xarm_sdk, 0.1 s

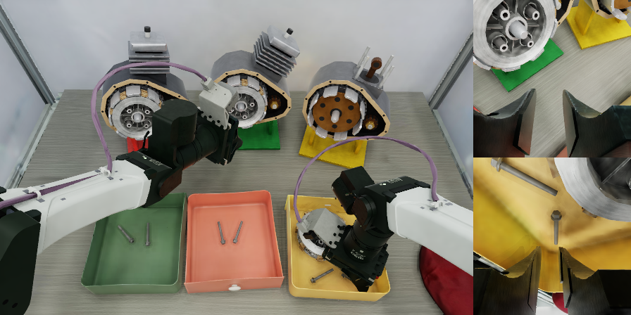R 213 -245 39, -8 5 -100, 84 -53 -10, 19. L 470 14 162, 74 -59 -32, -61 -79 5, 31. Camera 4 0 709, 60 1 -80, 2 -100 0
right.set_servo_cartesian([213.4, -244.9, 38.9, -174.4, 0.2, 57.6])
right.set_gripper_position(170)
left.set_servo_cartesian([469.9, 13.9, 161.9, 171.0, -70.9, -29.1])
left.set_gripper_position(281)

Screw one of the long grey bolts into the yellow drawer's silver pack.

right.set_servo_cartesian([214.5, -245.3, 24.1, -174.7, 0.0, 57.9])
right.set_gripper_position(163)
left.set_gripper_position(280)
